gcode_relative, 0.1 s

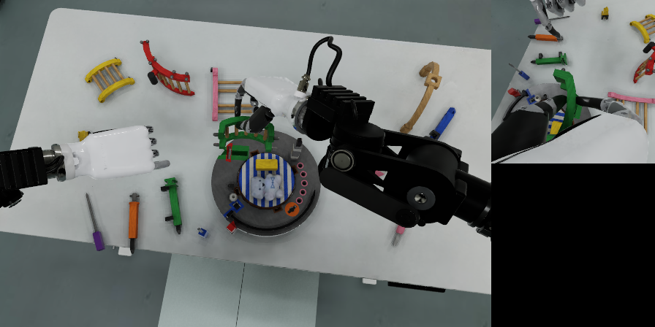R 443 45 174, -21 65 -73, 96 26 -5, 8, tips -25 139 199, -32 167 213, -39 127 163, -60 130 156, -82 134 150. L 361 212 111, 3 -9 -100, 27 -96 10, 62, tips 27 103 189, 28 197 197, 37 127 148, 58 132 142, 80 136 135. Camera 184 -1 773, 29 4 -96, 9 -100 -1

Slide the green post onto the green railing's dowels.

T1 G91 G1 X0.0 Y0.0 Z0.0 A0.0 B0.0 C0.0 S0.0
T2 G91 G1 X0.0 Y0.0 Z0.0 A0.0 B0.0 C0.0 S65.6
